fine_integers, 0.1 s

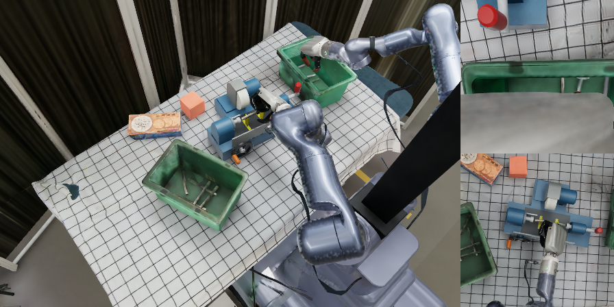R 513 -356 168, -7 9 -99, 98 -20 -9, 29, tips -13 94 119, -28 119 143, -27 72 89, -41 85 76, -54 84 63. L 471 -48 157, 22 29 -93, 82 -57 1, 26, tips 1 99 113, 18 123 136, 22 85 85, 38 88 75, 62 88 84. Camera -26 490 1081, 41 -34 -85, -63 -77 0
51326,-35595,16845,-23479,-19124,-34,2892,-1265,9378,11869,-2838,11854,14328,-2723,7167,8858,-4106,8452,7630,-5430,8393,6277,47145,-4780,15667,-26038,-13573,-4971,2601,85,9854,11296,1791,12317,13588,2196,8512,8481,3764,8819,7494,6212,8799,8433

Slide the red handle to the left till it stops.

50373,-32735,17968,-23789,-19533,-137,3837,-1280,9342,11923,-2840,11918,14348,-2723,7167,8858,-4104,8452,7627,-5432,8392,6280,46221,-4349,15737,-25934,-12088,-5490,3281,76,9876,11255,1788,12273,13574,2195,8513,8475,3763,8819,7492,6215,8802,8439
